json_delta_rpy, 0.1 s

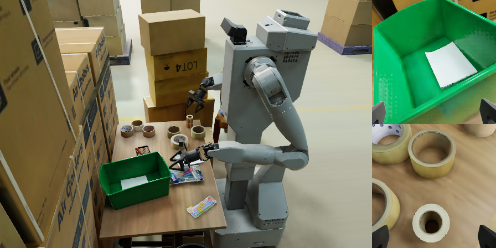R 276 -329 139, 58 44 -69, 60 -80 0, 80. L 454 242 168, 94 -1 -35, -12 -95 -29, 89. Camera 502 1334 1161, -9 -82 -56, -99 11 0

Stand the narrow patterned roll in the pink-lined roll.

{"right": {"position": {"x": -4.0, "y": -0.7, "z": -1.0}, "rotation": {"roll": -0.2, "pitch": 0.4, "yaw": 1.2}}}
